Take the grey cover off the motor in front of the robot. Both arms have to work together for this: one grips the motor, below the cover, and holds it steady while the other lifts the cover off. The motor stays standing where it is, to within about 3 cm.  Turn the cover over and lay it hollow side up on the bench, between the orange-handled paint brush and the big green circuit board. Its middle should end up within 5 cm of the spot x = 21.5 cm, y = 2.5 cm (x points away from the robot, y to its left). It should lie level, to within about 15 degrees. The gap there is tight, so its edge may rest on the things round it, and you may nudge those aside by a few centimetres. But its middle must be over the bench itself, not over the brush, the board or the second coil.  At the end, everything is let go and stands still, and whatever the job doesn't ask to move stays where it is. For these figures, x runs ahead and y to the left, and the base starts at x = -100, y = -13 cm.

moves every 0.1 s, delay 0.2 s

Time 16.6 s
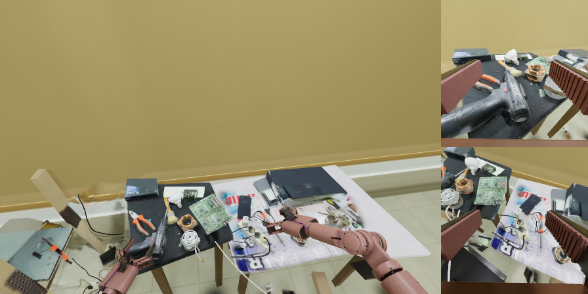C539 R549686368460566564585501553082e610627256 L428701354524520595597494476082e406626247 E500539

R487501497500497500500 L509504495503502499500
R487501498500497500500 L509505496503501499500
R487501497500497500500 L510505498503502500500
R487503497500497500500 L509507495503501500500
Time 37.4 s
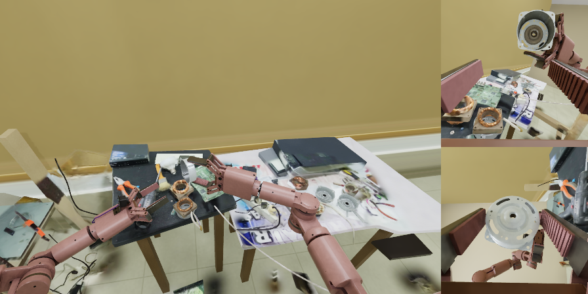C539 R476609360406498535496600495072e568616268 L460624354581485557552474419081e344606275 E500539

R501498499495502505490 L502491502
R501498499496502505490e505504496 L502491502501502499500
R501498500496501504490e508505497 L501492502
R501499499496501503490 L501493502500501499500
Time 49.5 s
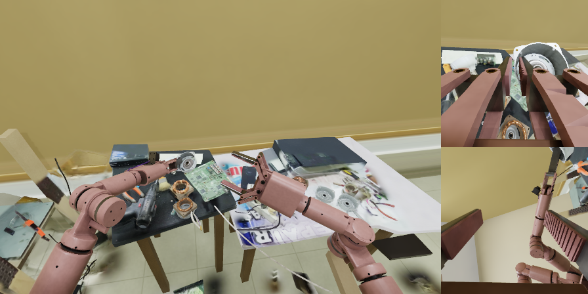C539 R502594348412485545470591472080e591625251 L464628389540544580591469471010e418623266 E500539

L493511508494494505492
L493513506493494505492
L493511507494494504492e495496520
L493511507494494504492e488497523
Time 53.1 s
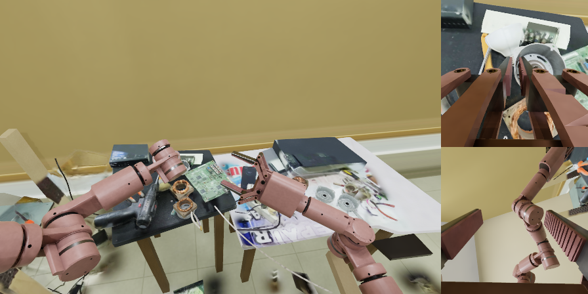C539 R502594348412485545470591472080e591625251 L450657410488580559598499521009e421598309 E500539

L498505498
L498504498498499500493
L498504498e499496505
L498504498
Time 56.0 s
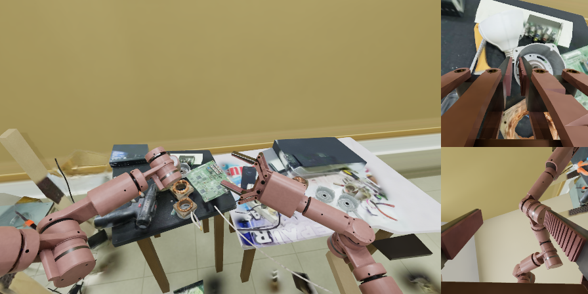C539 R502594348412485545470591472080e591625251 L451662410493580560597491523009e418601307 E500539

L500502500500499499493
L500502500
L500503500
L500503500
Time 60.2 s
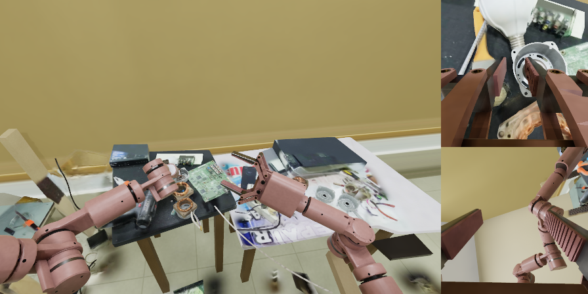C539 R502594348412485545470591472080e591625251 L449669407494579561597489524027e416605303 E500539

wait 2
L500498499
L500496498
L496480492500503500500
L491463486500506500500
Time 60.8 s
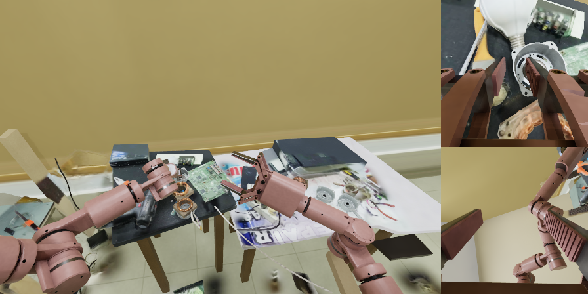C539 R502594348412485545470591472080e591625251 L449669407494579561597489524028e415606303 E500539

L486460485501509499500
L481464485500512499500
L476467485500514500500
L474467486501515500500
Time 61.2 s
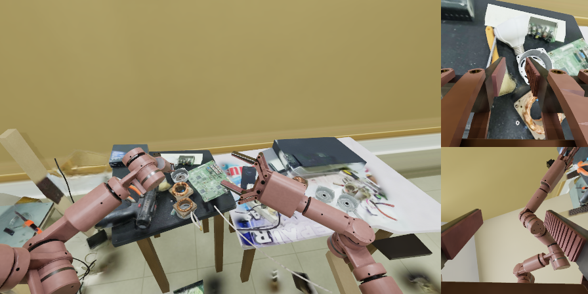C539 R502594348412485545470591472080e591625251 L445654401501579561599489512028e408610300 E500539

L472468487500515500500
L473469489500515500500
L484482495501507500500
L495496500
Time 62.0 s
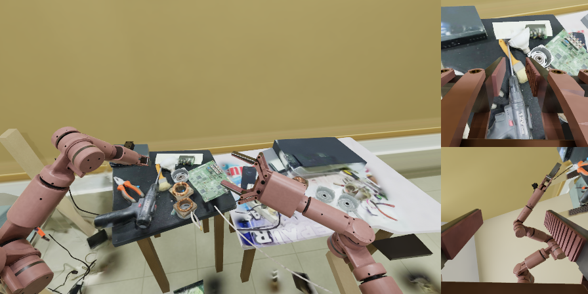C539 R502594348412485545470591472080e591625251 L431637394518579559598490484028e390611301 E500539

hold
hold
hold
hold
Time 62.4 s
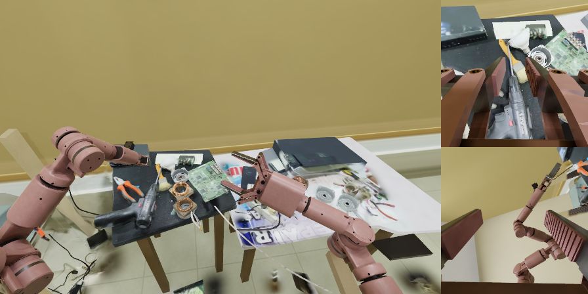C539 R502594348412485545470591472080e591625251 L431637394518579559598490484028e390611301 E500539

hold
hold
hold
hold
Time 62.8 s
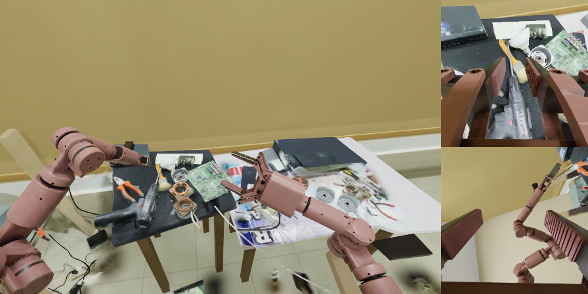C539 R502594348412485545470591472080e591625251 L431637394518579559598490485028e390611301 E500539

hold
hold
hold
hold
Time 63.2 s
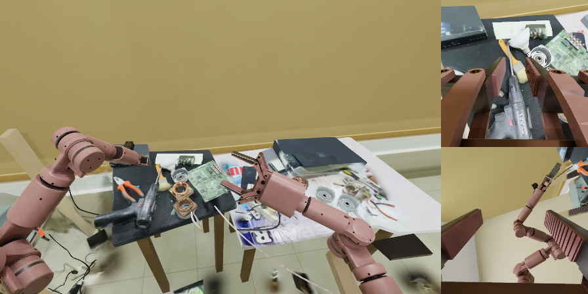C539 R502594348412485545470591472080e591625251 L431637394518579559598490485028e390611301 E500539

done
